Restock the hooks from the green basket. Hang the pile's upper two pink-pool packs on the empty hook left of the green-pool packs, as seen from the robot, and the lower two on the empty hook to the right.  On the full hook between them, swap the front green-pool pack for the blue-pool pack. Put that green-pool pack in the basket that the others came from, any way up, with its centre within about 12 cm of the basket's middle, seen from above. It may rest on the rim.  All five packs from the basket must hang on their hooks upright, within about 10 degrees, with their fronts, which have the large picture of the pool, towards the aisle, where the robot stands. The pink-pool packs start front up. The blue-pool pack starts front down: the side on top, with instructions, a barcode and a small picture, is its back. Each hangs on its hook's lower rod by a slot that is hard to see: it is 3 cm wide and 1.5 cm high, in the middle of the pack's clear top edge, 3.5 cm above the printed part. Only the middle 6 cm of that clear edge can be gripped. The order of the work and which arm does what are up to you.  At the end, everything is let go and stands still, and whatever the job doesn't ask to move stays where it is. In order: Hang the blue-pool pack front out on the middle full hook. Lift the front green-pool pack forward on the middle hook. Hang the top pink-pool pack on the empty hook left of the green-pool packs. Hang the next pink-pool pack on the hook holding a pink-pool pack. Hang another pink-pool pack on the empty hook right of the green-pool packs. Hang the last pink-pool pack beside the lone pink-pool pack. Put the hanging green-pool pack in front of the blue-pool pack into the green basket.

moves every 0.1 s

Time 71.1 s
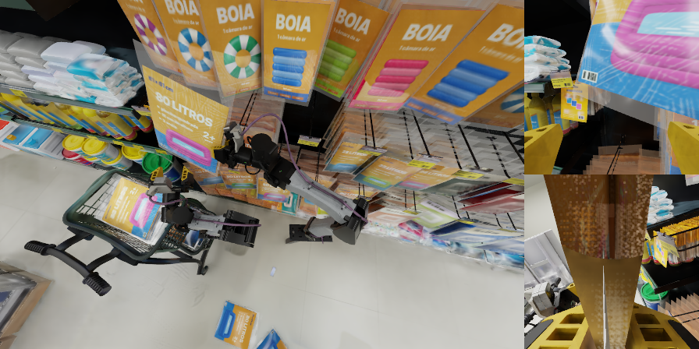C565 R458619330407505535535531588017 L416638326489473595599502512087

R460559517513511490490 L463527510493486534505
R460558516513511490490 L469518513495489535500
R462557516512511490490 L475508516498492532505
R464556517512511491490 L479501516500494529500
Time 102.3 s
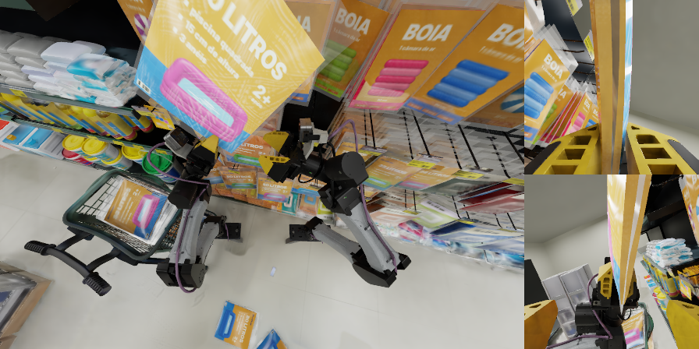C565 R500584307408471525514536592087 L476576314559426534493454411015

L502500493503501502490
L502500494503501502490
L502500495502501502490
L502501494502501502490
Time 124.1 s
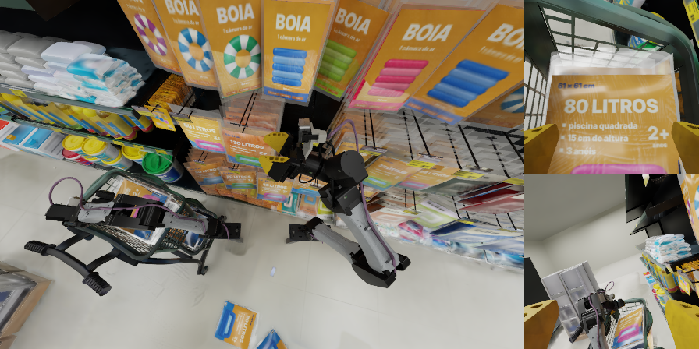C565 R500586307407474525514537592084 L313689304444574538528474592092

hold
hold
hold
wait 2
L490508507500500500487
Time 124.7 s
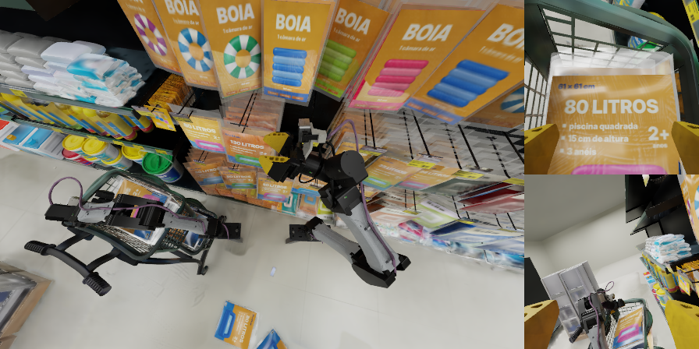C565 R500586307407474525514537592084 L312689304444574538528474592090

L479516513500500500487
L468527521499500499479
L463533527499500499486
L458536530499500499479
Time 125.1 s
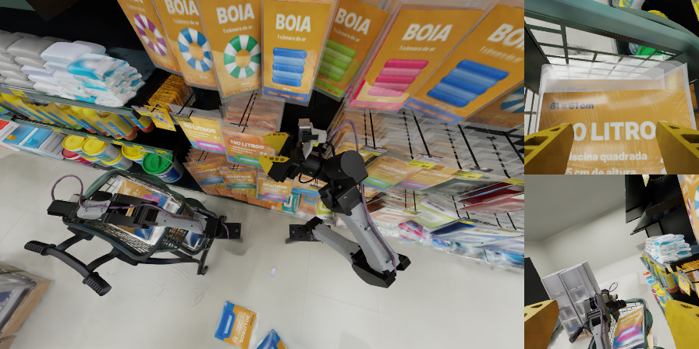C565 R500586307407474525514537592084 L302698311445575538530476592064

L456535530500499499486
L462536524500498499475
L472539519500498498482
L486539513500498497481
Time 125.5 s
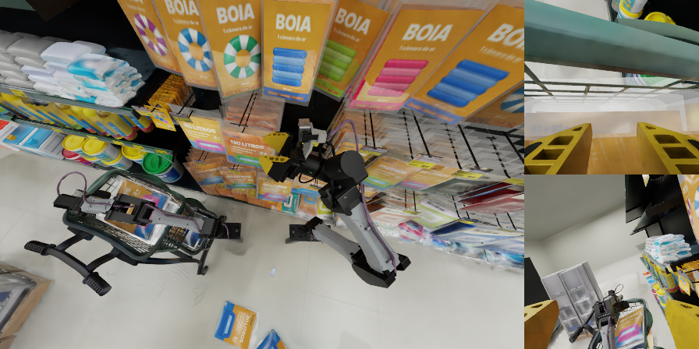C565 R500586307407474525514537592084 L289710319445574538531477592034

L492536510500498497490
L498531509501498498490
L497525509501498500495
L500518507
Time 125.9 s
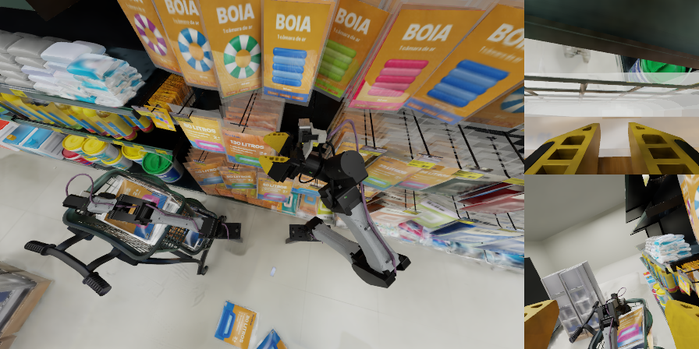C565 R500586307407474525514537592084 L288718321445575537530477592022

L506521506
L515521500
L523521496500499497500
L532521491500499495500
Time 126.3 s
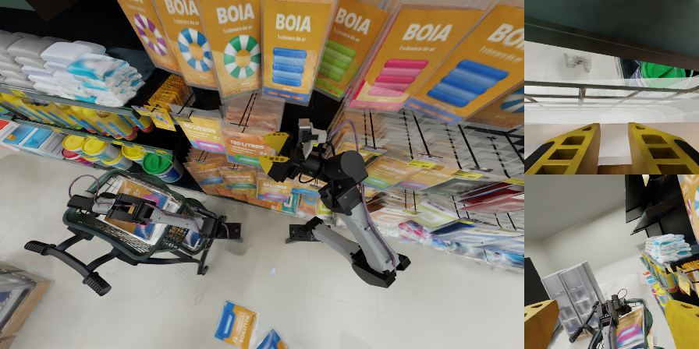C565 R500586307407474525514537592084 L288718321439570538532478592022

L540521487499499492500
L545522484499499490500
L548522484499500489500
L540522488499500489500
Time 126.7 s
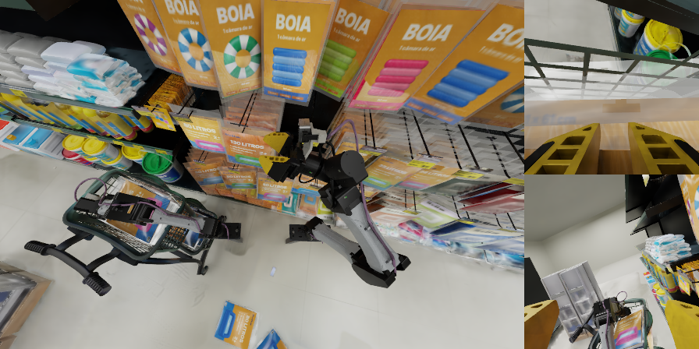C565 R500586307407474525514537592084 L295718317437569537531478593022

L533522494499501489500
L526522497499501489500
L525522498499501488500
L525522498499501488500
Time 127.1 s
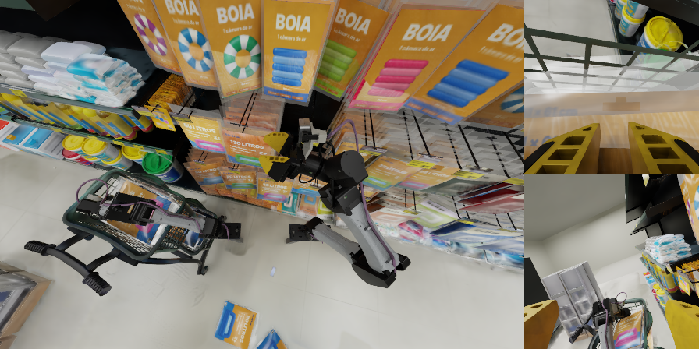C565 R500586307407474525514537592084 L296718317437568537531478593022

L525522498499501488500
L524521498499501488500
L524521498499501488500
L524521498499501488500
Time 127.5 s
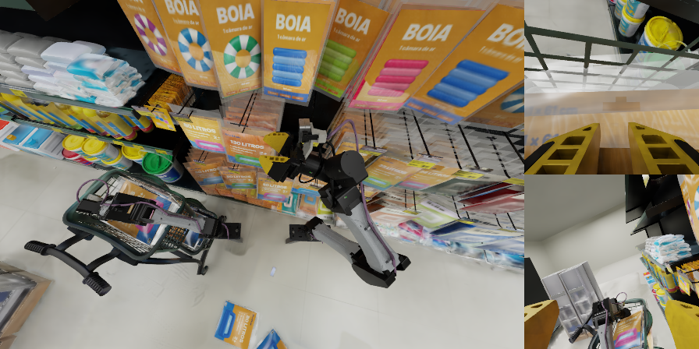C565 R500586307407474525514537592084 L297718317437568537531479593022

L523521499499501488500
L521521499500501488500
L521521499500500488500
L517506496500500488500
L512492494500501488500
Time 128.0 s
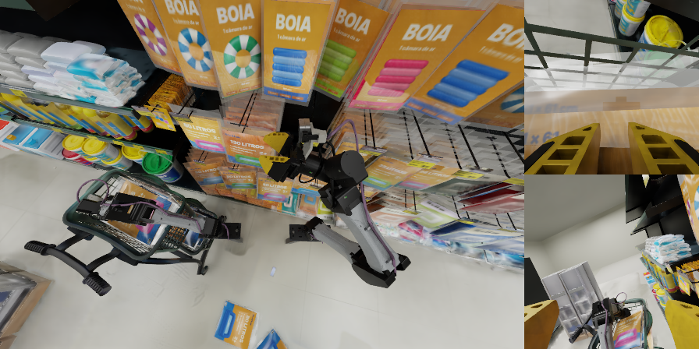C565 R500586307407474525514537592084 L297718316438570537531479593022

L512477492500499487500
L509463492502497488500
L521448492506487486508
L532433493510478484508
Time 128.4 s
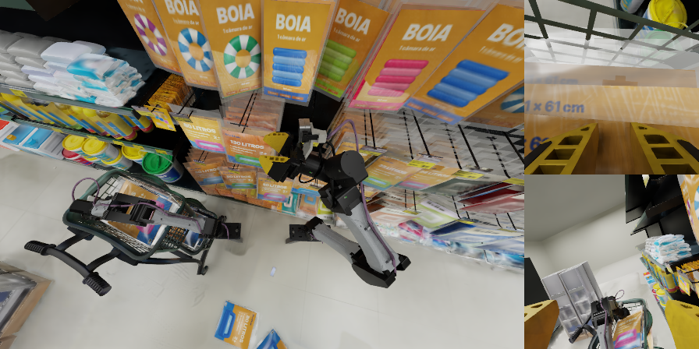C565 R500586307407474525514537592084 L304715314452580535522473594027

L539420492512470485512
L540418492513465487508
L542431491514462486512
L545447492515461484509
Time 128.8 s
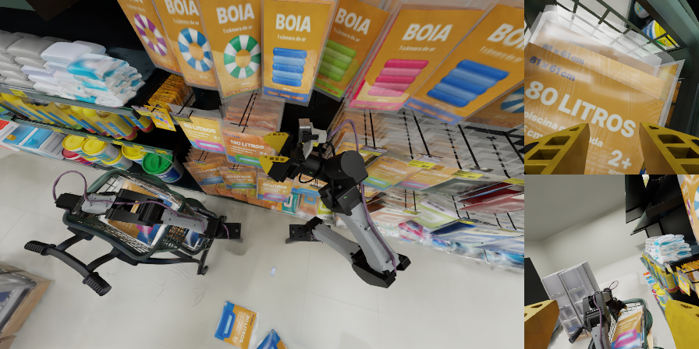C565 R500586307407474525514537592084 L318694311456585529488462592042

L546461492515460482513
L546467490515460482508
L544472490515460482512
L544475490515461483509
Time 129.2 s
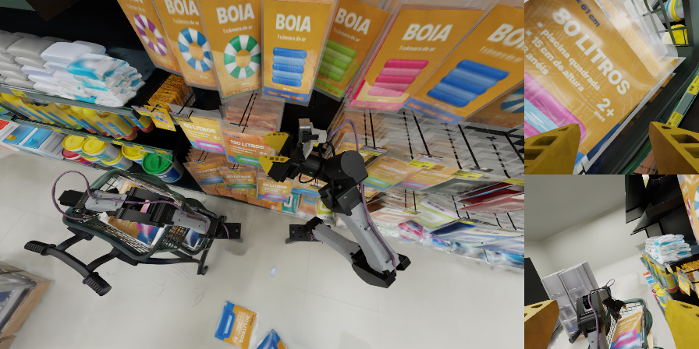C565 R500586307407474525514537592084 L334687308466590526448459575058

L542482491514461483513
L542488491514462482508
L539494491513463482512
L537499491512464482509
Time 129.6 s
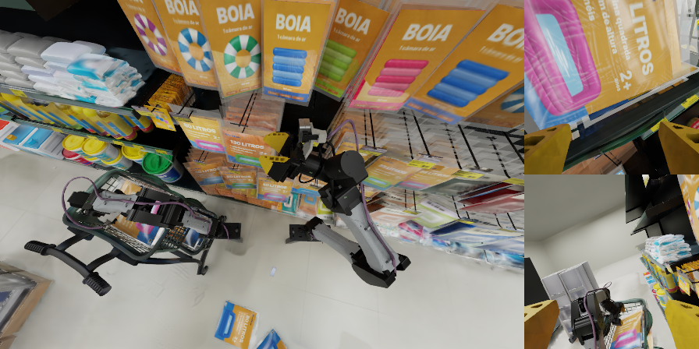C565 R500586307407474525514537592084 L348687305478594526418467547074

L533503491510466484513
L530505492509468486508
L524505493508472489512
L519504493507475491509
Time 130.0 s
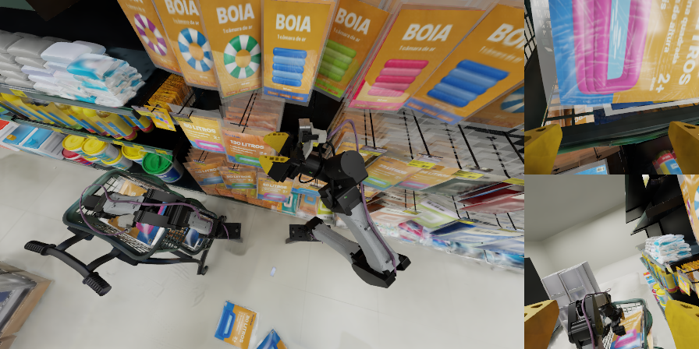C565 R500586307407474525514537592084 L360693303489596527404482522089

L508498495505482496505
L501493497503488500500
L495489499502492503500
L494489500502494504500
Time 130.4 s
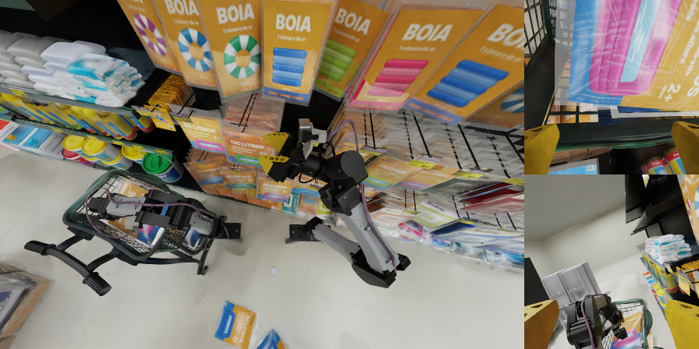C565 R500586307407474525514537592084 L362695302491596528401488511092

L494489500502496504500
L494489500501497505500
L495490500501498505500
L495493499501498504500
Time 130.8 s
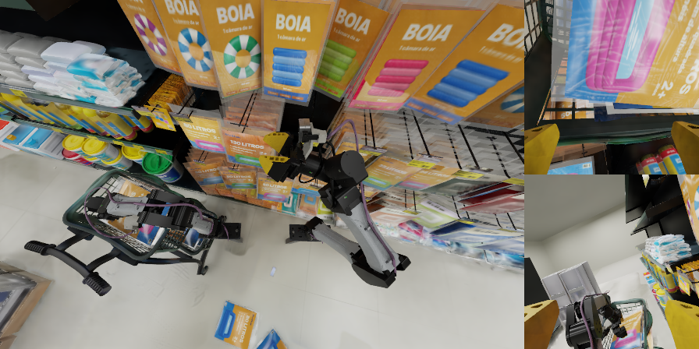C565 R500586307407474525514537592084 L362692302487595529402484508092

L496497499
L498501499
L499502499
L500502500
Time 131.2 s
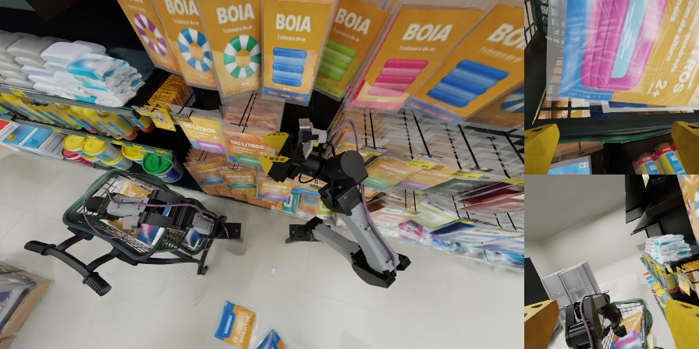C565 R500586307407474525514537592084 L361691302486595529402483507092

L500502500
L501502500
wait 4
L501510498500501499500
L502520497500502499500
L503531495500503499500
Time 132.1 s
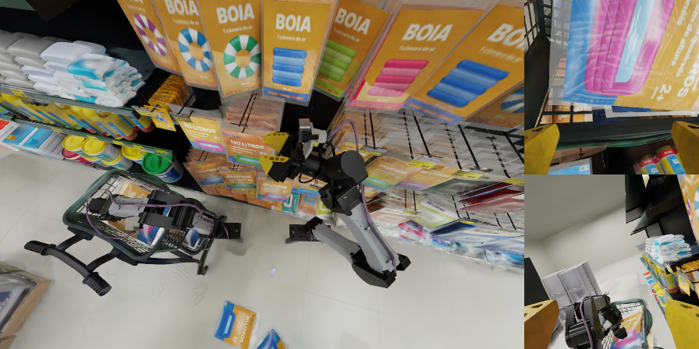C565 R500586307407474525514537592084 L362695301487595529402484507092

L502537495500505499500
L500539497500506500500
L499540499500506501500
L498536504500505501500
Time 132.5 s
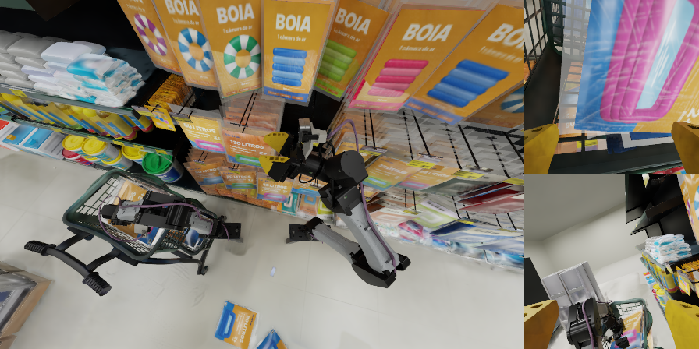C565 R500586307407474525514537592084 L365708299491596528401488510092

L498533507501504501500
L496529510501503504500
L496527511502501507500
L494522512502499511500
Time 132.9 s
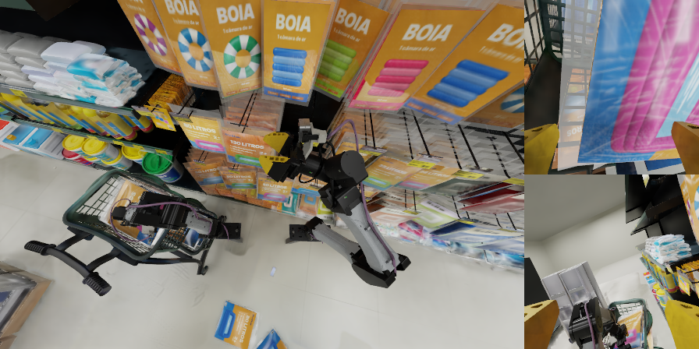C565 R500586307407474525514537592084 L366716300490595528401487511092

L489518513503497516500
L483512513504495521500
L478507514504494525500
L476507516504494525492
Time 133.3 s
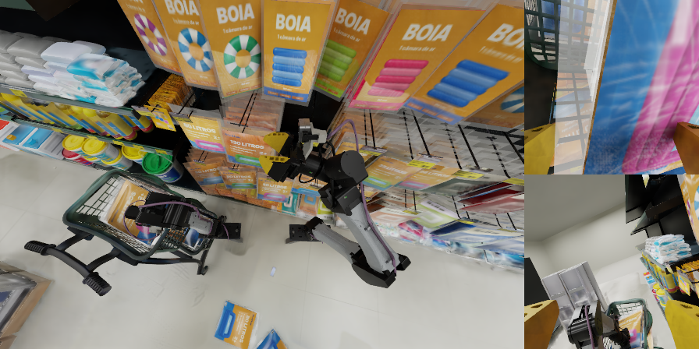C565 R500586307407474525514537592084 L366722302473591530405470505091

L475507517504494524492
L480506515504497517482
L487504512503499510482
L493504511502501504487
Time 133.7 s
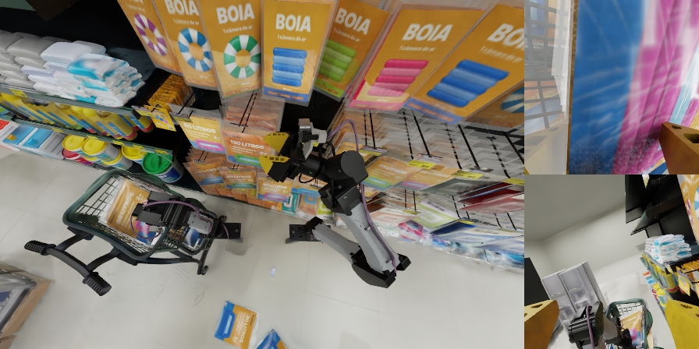C565 R500586307407474525514537592084 L360722303455584530411454499068

L500506510
L502507509501503500500
L503507509501503499500
L503507509501503499500
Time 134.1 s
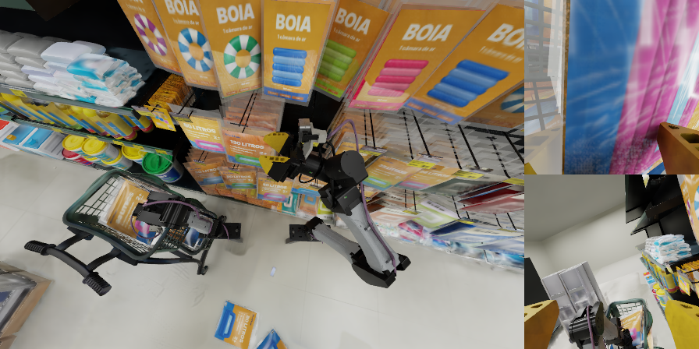C565 R500586307407474525514537592084 L359722303454584530412452498066

L503506509500503499491
L503505509500503499491
L505499510500502499482
L509495510501501497482
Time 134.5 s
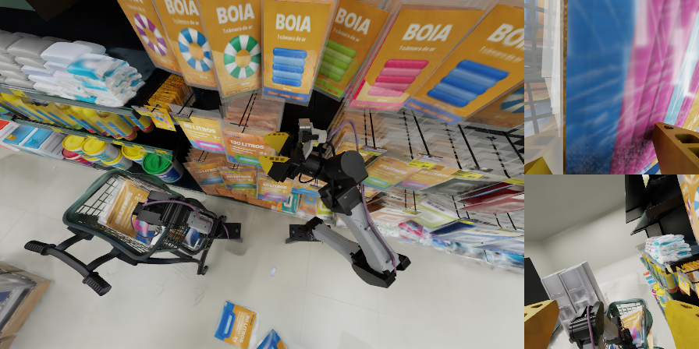C565 R500586307407474525514537592084 L358721304451582529414450498057

L511488510502499501482
L513483511503497504482
L510480513505494509482
L505480514506493513482
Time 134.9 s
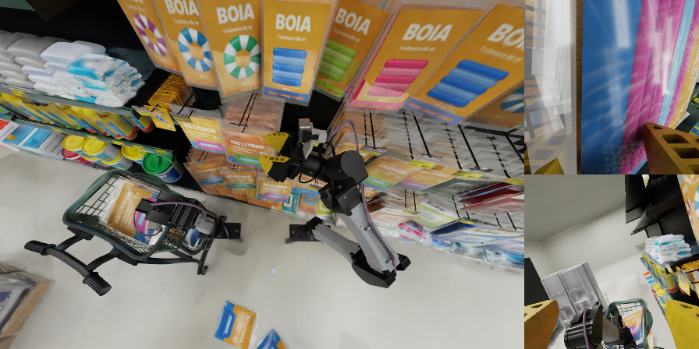C565 R500586307407474525514537592084 L359715305442577526419442495043

L500477514507492516482
L495472514507492519482
L490463513506492521482
L486454513506492523482
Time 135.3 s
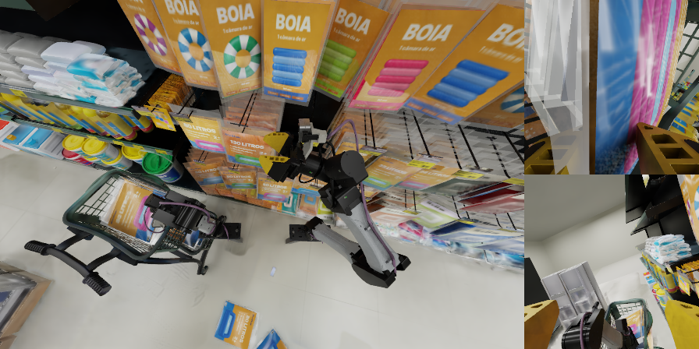C565 R500586307407474525514537592084 L361712307431569522428432489032

L483445512505492523482
L480436511505492523482
L479422509504491525482
L477409506503491528491
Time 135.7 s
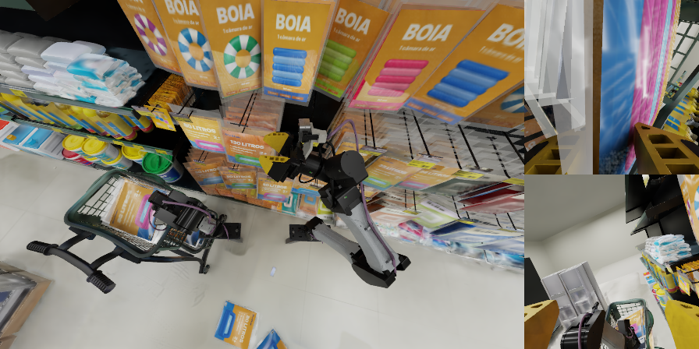C565 R500586307407474525514537592084 L363711309429567522430430486029

L500500500500500500491
L500500500500500500491
L498494502
L499494502
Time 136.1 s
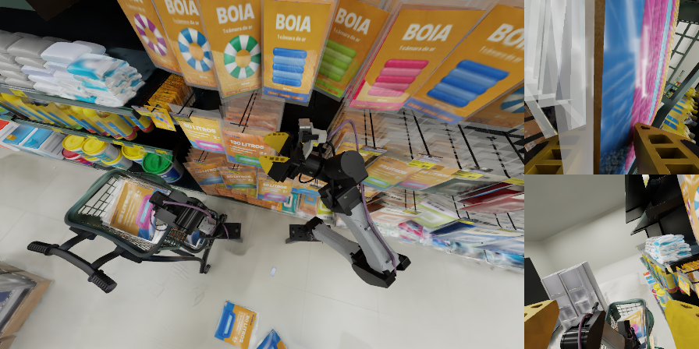C565 R500586307407474525514537592084 L363710308428566522431429485028

L499495502
L499499502
L500499502
L500499503
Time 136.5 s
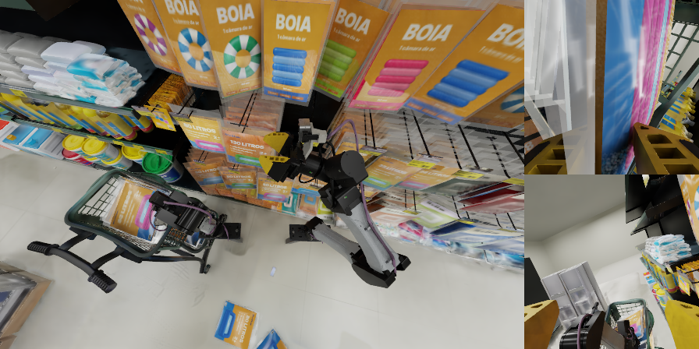C565 R500586307407474525514537592084 L363710308427565521431429485027

L496499503
L492499502499501498490
L490500502499501497490
L490502502499501497490
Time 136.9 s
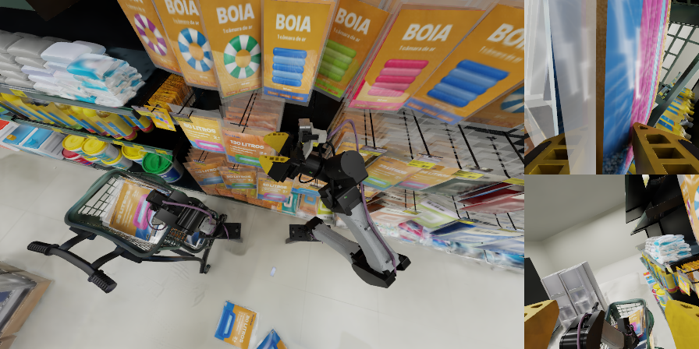C565 R500586307407474525514537592084 L361708308427565520432429485026

L491505503499502496490
L492508503498502495490
L496507504498503495490
L500506504498504495490
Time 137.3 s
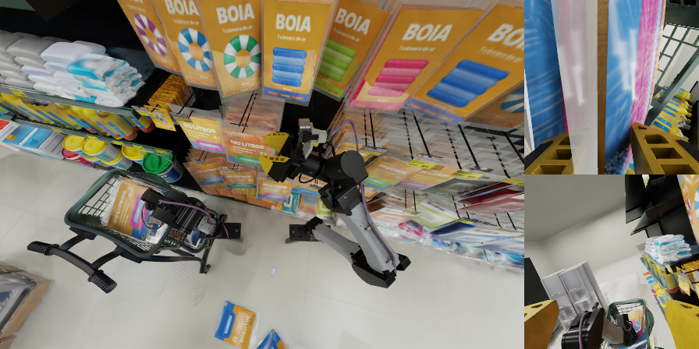C565 R500586307407474525514537592084 L356706309427565519432429484025

L503504504498505496490
L504501504497505497490
L504499504497505497490
L505497504497506498490
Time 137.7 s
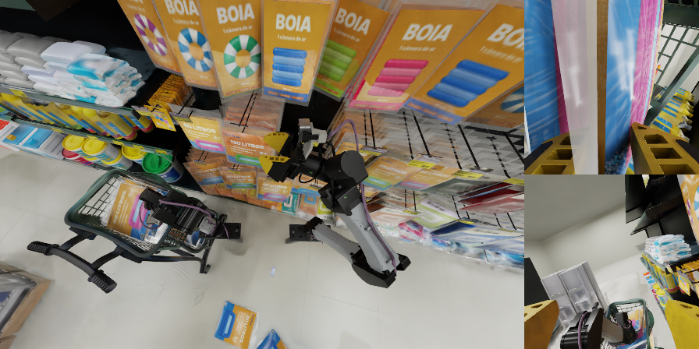C565 R500586307407474525514537592084 L356704309427566518431429485024

L505495504497505498490
L506496504497505498490
L506496505497506498490
L507496506497506498490
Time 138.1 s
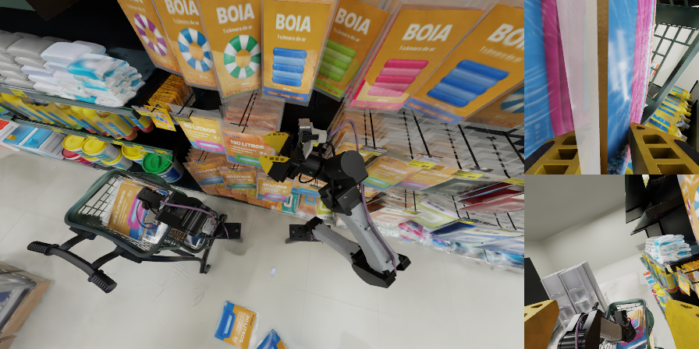C565 R500586307407473525514537592084 L356701308427566518432428485022

L506499506497506498490
L505501506497506498490
L505503507497506498490
L505503507498506498490
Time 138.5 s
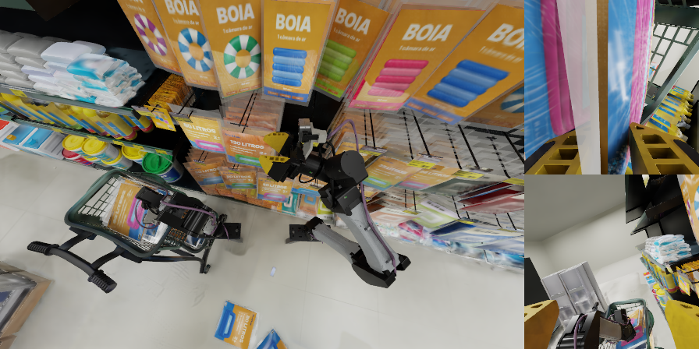C565 R500586307407473525514537592084 L356700308427566518432429486021

L505503507498506499490
L505504507498506499490
L505504507498506499490
L505504507499505498490
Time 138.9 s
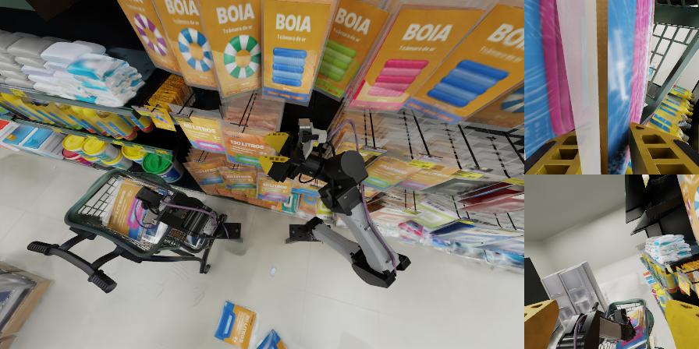C565 R500586307407473525514537592084 L356700308427566517432428487021

L505504507499505498490
L505504507499505498490
L504503507500505499490
L504502507500504499490
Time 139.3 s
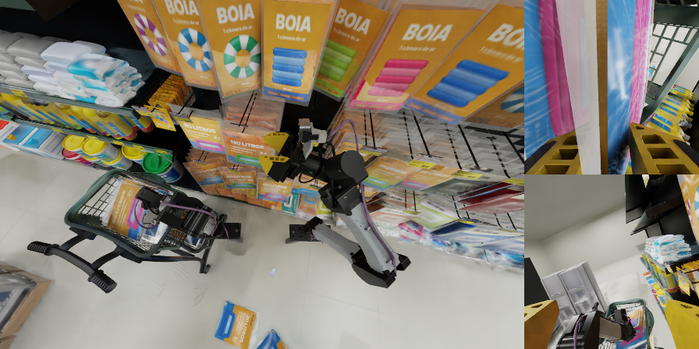C565 R500586307407473525514537592084 L356700308427566517432428488021

L504502507500504499490
L504503506500504499490
L504503506501504499490
L503503506501504499490
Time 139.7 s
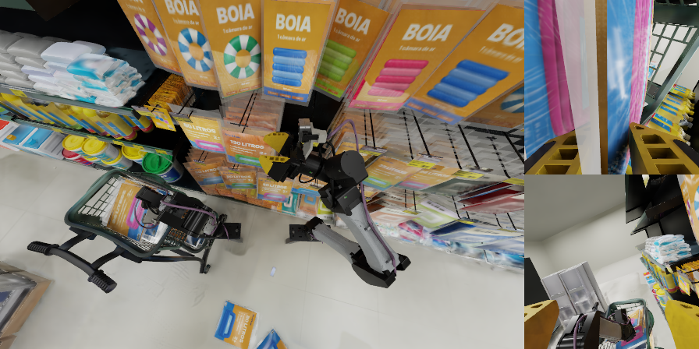C565 R500586307407473525514537592084 L356700308427566517432428489021

L503503505501504499490
L504503505501503498490
L504504505501503498490
L504503505501503498490
L503503505501503498490
L503503504501503498490
L503503504501503498490
L503503504501503499490
L503503504501503498490
L502496504502501502490
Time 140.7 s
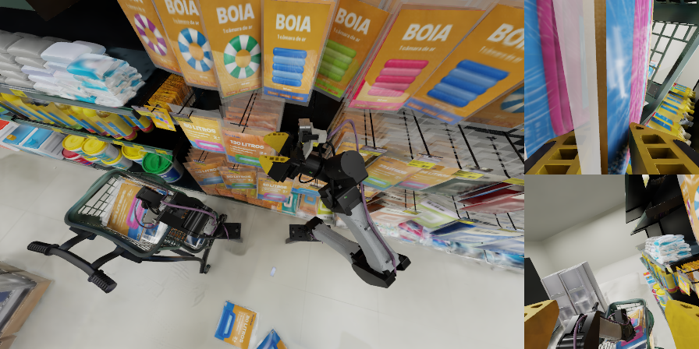C565 R500586307407473525514537592084 L356700308427566517432427489021

L502490504503500506490
L501481504505498511490
L498474501505495515490
L493464498506492518490
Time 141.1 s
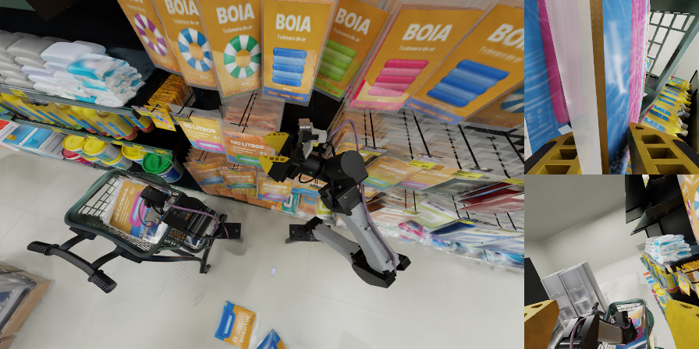C565 R500586307407473525514537592084 L359698311425562522435425491021

L490454495506489520490
L488440491507486523490
L486426485507482525490
L487418477509478529490
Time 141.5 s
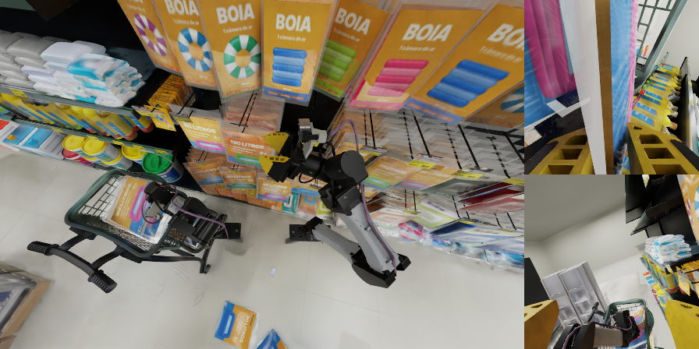C565 R500586307407473525514537592084 L363690316421555527442419493018

L488415469510474531488
L486416465512472535488
L485413463514470539493
L482407462517469542493
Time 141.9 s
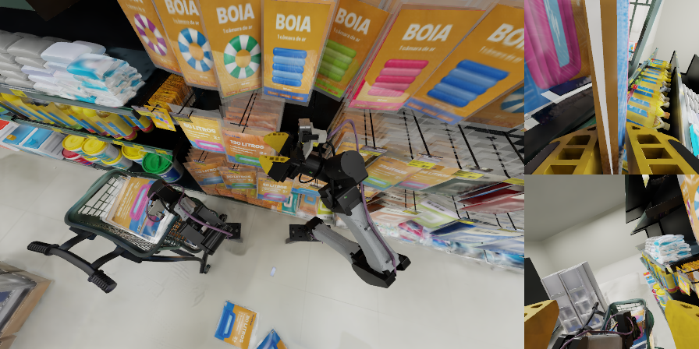C565 R500586307407473525514537592084 L367686317416548526450413497016

L480398460520468545493
L480393459522468546490
L480386458526468547490
L479389458528468544490
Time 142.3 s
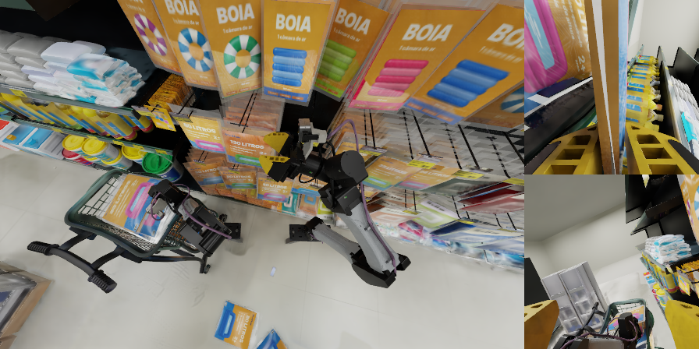C565 R500586307407473525514537592084 L368681318410536526463407501016

L479396455528469539490
L481408452528468533490
L482418450527468528490
L483422450526468526490
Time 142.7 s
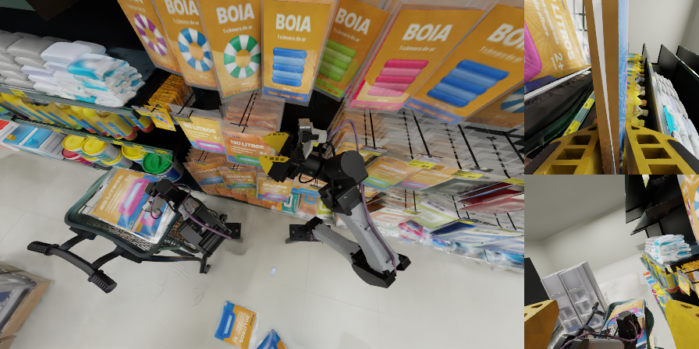C565 R500586307407473525514537592084 L367676319408528527470405498015

L483423450526469526490
L485423454526471526490
L487426458525473526490
L490430464522476524490
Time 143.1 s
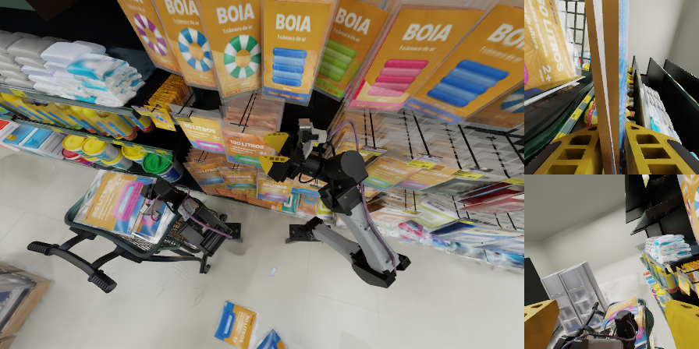C565 R500586307407473525514537592084 L364671314404521519477404488015

L493439471519480522490
L496451474515483518490
L498465477511486514490
L500476481508488510490
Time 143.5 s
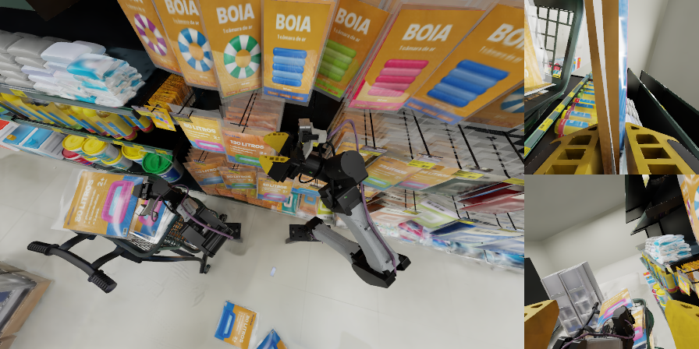C565 R500586307407473525514537592084 L363661310401509511489403477015

L500481485507491508490
L501485490505494506490
L501489494504497505490
L501493498502499503490
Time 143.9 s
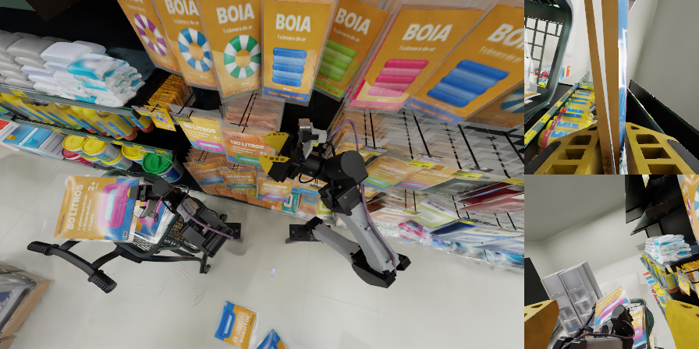C565 R500586307407473525514537592084 L363657306400503504496404472015

L501497501
L501501502
L500503503
L500503503
L500503503
L500503503
L500503502
L500503502
